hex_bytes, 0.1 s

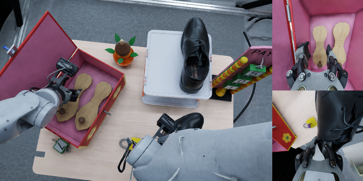R 47 754 -24, 4 100 5, 78 0 -63, 10. L -244 827 218, 16 86 49, 88 10 -47, 53. Camera 943, 0 97 24, 100 0 0

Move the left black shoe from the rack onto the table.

84481786E8107EB836FFF8008008008008008008E5
